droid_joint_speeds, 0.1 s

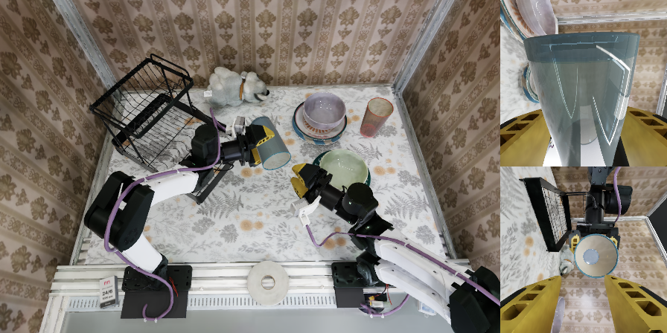R joints 35 44 10 33 -15 -90, 228 -99 215, 65 76 -4, 4 2 100, 56. L joints -32 94 47 42 43 -87, 321 -28 235, 26 -96 -7, 3 -6 100, 75. Camera -162 8 948, 50 2 -87, -1 -100 -3

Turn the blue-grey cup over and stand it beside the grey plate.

[-0.01, 0.00, 0.00, 0.00, -0.01, 0.00, 0.42, -0.01, -0.01, 0.00, 0.00, -0.01, 0.00, 0.43]
